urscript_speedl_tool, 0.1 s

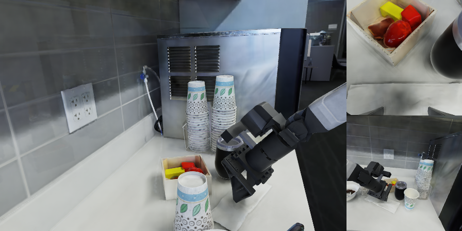R 168 391 531, -47 77 43, 67 0 74, 73. Camera 428, -2 31 95, 100 5 0

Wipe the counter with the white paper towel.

speedl(in_tool([-0.046, 0.001, 0.042, 0.00, 0.00, 0.00]), a=5)
rq_move(2)
